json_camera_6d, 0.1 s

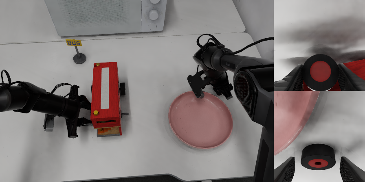R 302 -20 805, 48 34 81, -28 -81 51, 60. L -146 81 723, 62 31 72, -8 -89 45, 45. Camera 693, 0 -53 -85
{"right": {"position": [0.302, -0.020, 0.805], "rotation": [-0.832, 0.473, 0.289, -0.284, -0.812, 0.511], "gripper": 0.060}, "left": {"position": [-0.146, 0.081, 0.723], "rotation": [-0.781, 0.337, 0.526, -0.083, -0.890, 0.448], "gripper": 0.045}}

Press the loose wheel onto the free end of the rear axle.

{"right": {"position": [0.301, -0.018, 0.810], "rotation": [-0.834, 0.463, 0.299, -0.273, -0.818, 0.506], "gripper": 0.060}, "left": {"position": [-0.146, 0.081, 0.723], "rotation": [-0.782, 0.337, 0.525, -0.083, -0.891, 0.447], "gripper": 0.035}}
